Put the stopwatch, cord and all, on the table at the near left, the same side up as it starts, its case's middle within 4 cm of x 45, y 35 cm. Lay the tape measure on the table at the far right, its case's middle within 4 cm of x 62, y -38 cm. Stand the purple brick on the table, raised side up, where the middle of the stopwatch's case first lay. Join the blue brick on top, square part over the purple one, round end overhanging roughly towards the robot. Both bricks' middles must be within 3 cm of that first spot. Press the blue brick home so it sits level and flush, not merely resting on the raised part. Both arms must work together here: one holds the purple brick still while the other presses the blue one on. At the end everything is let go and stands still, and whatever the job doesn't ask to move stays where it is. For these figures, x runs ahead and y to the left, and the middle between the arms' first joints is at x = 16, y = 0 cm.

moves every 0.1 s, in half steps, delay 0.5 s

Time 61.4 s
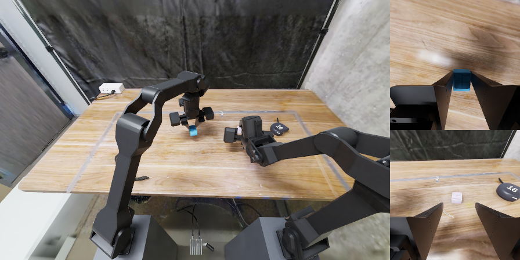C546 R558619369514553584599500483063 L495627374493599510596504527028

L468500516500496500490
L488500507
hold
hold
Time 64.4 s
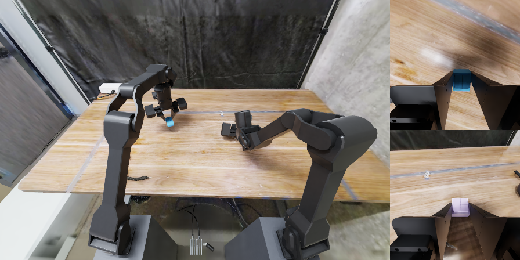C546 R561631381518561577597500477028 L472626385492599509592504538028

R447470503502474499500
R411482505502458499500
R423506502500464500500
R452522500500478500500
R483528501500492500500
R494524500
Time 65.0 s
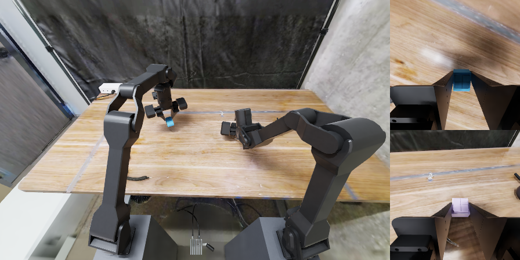C546 R557627381514561578599500483028 L472626385492599509592504538028

R501512502
hold
hold
hold
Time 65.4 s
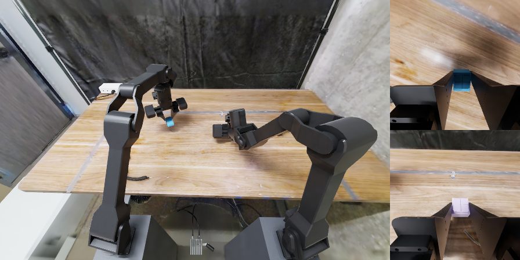C546 R545630381498561579600500502028 L472626385492599509592504538028

hold
hold
hold
hold
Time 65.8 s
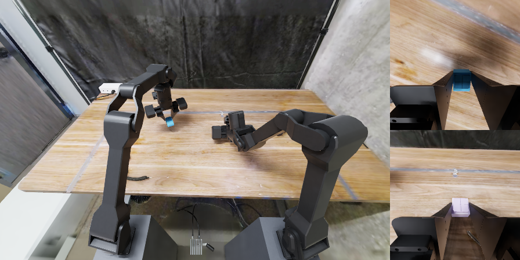C546 R545631381498561579600500502028 L472626385492599509592504538028

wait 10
R499498498500500500514
R500494500500502500509
R500494500500500500520
R499488503503500501510
R500490496516500502511
R500498489529500501500
R504504488530500500500
R502504490529500501500
R502502495515500500472
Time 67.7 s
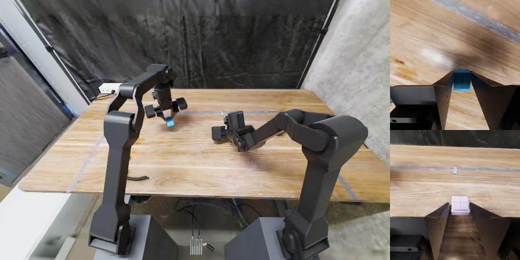C546 R545631381498562579600500502056 L472626385492599509592504538028

R500496500506500500472
R498496501502500499485
hold
hold
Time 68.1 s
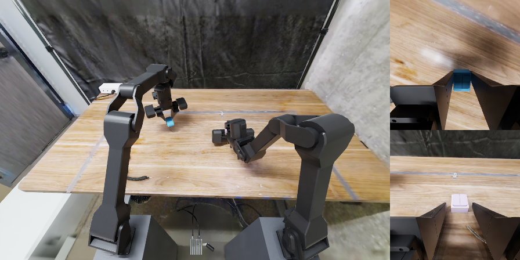C546 R545631379498548588600500502051 L472626385492599509592504538028

hold
R501496502501500502506
hold
hold
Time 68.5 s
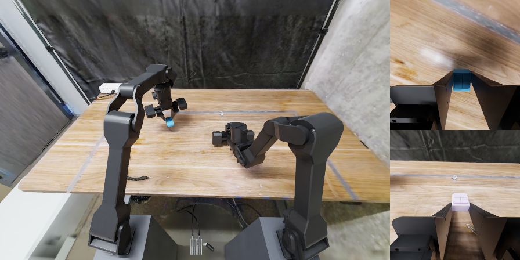C546 R545631378498544590600500502028 L472626385492599509592504538028

hold
hold
R493486499
R491470499500498500500
R452468490500490500500
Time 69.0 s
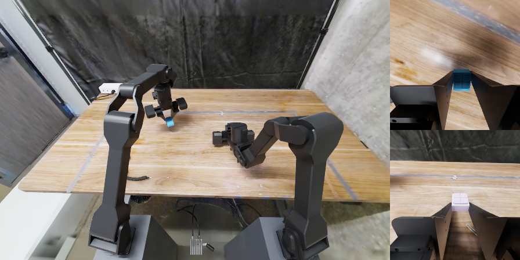C546 R545631378498544590600500502028 L472626385492599509592504538028

R417470483500484500500
R384484477500478500500
R375494476502478499500
R370498474502476499500
R370498474500478500500
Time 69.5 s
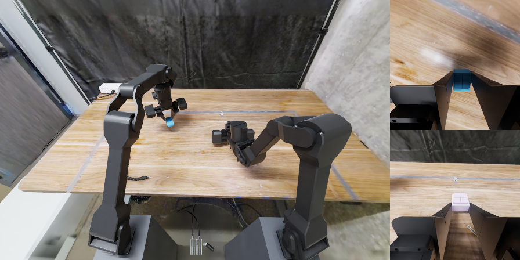C546 R542627378496544590600500504028 L472626385492599509592504538028

R371500476501480502500
R371500476501480502500
R373500481500480500500
R375500487500482500500
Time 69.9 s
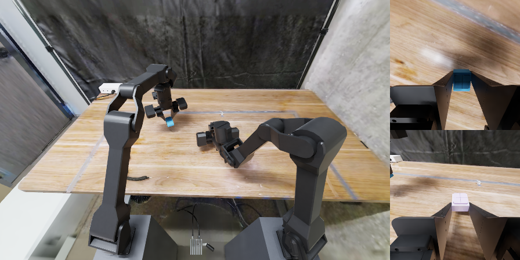C546 R521625373484544589598500518028 L472626385492599509592504538028

R399504518501490502500
R421510544
R451512559
R468514554
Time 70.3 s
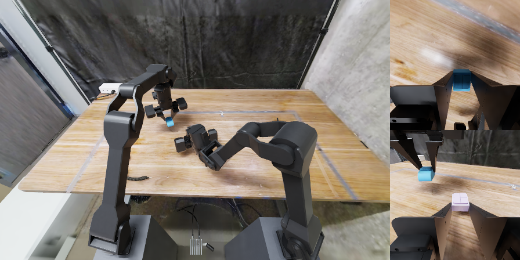C546 R492626367469543585594500534028 L472626385492599509592504538028

R486518534
R493518514
R497512503
R498504501
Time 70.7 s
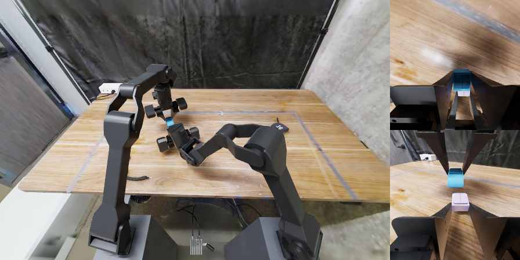C546 R475628373465543583592501538028 L472626385492599509592504538028

hold
hold
hold
hold
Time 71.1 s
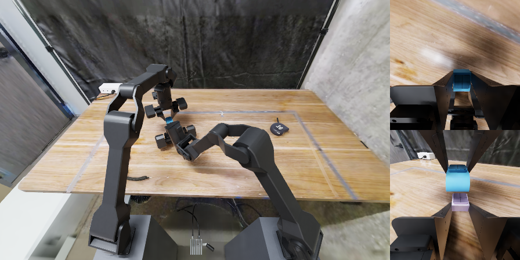C546 R473631378465543583592501538028 L472626385492599509592504538028

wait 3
L507510491501500502490
L516518482503500503490
L516524482
L512522486
L503512492
L501504497
hold
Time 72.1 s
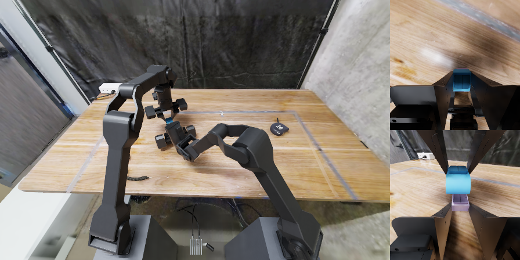C546 R473631378465543583592501538028 L473627384492599509592504538028

hold
hold
hold
hold
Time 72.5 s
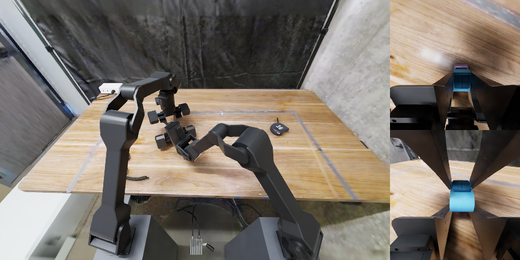C546 R473631378465543583592501538028 L475631381491599510592505538028

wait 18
L498506501501498502490
L498512501503498501490
L500514500
L501512502
L500506504
L498506505
L500504504
L499506503
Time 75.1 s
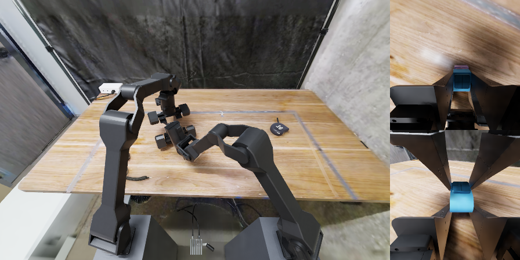C546 R473631378465543583592501538028 L474632382490599511592505539028

L500512500497500499490
L499516498
L501518497495500498490
L501518497
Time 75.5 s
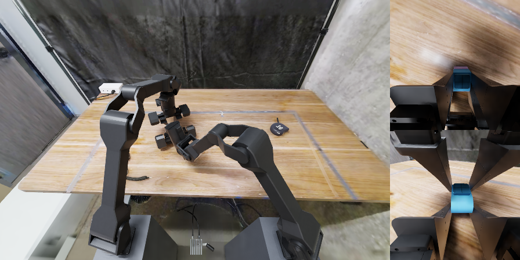C546 R473631378465543583592501538028 L474633382490599511592505539028

L502514499
L499512498
L499512498
L499512498
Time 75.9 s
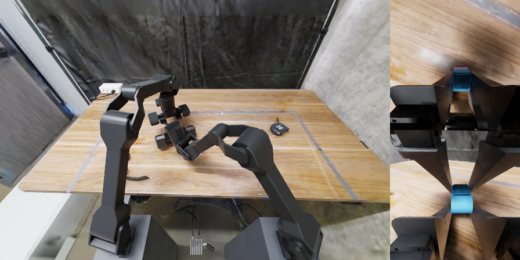C546 R473631378465543583592501538028 L474634382491599511592504539028

L501510497
L499510498
L499512498
L499512498
L499512498
L499512498
L498512496
L501512497
L499512498
L499512498
L499512498
R499498498500500500514 L499504498496500502514
R500496500502502499509 L501496497496500502509
R497494499500500500528 L499496498498500501529
R501492502500500500518 L501492497500500500517
R507490491500500500517 L502476499500500500515
